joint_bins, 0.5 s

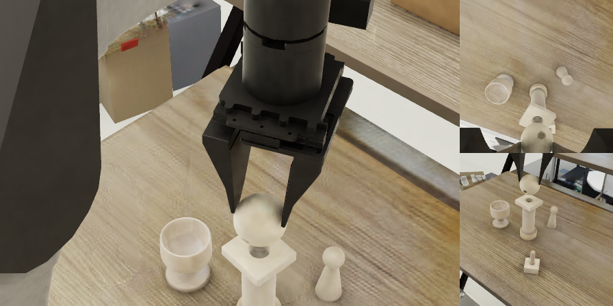R joints 11 103 95 -82 0 -15, 287 42 157, 0 0 -100, 44 -90 0, 36. Camera 7 -214 590, 49 51 -71, 72 -70 0

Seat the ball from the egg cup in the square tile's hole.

128 126 116 138 128 128 87
